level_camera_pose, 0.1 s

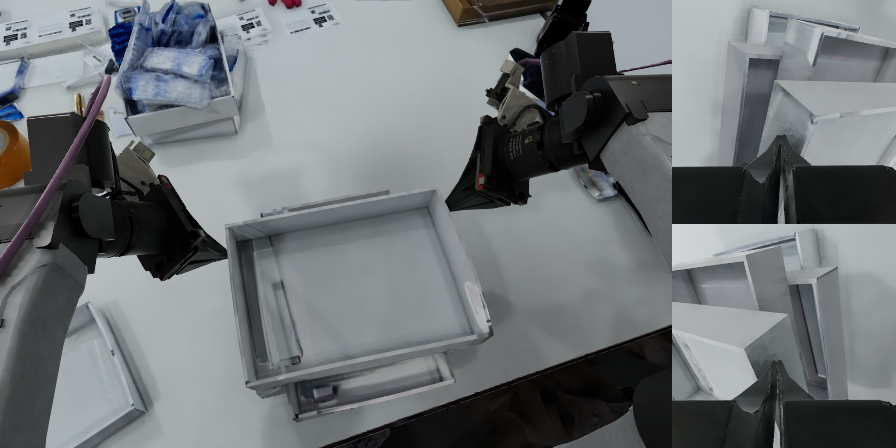R 156 494 308, -56 79 26, 81 58 -1, 0. L -152 499 237, 36 82 45, 75 -54 39, 0. Camera 703, 0 88 48, 100 0 0
R539623327444579526581558499000 L462625309536582545575446539000

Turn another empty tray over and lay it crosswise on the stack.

R533625325436574520576565499000 L467627309547578542570438536000
